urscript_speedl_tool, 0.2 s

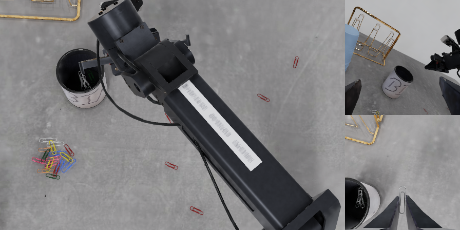R -24 718 316, -13 84 53, 97 0 25, 7. L -257 647 66, 25 10 96, 81 -56 -15, 88. Camera 868, 6 96 27, 100 -6 0

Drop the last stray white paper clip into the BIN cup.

speedl(in_tool([-0.051, -0.248, 0.050, 0.19, 0.10, -0.29]), a=5) # right
rq_move(255) # right
speedl(in_tool([0.000, 0.000, 0.000, 0.00, 0.00, 0.00]), a=5) # left
rq_move(0) # left
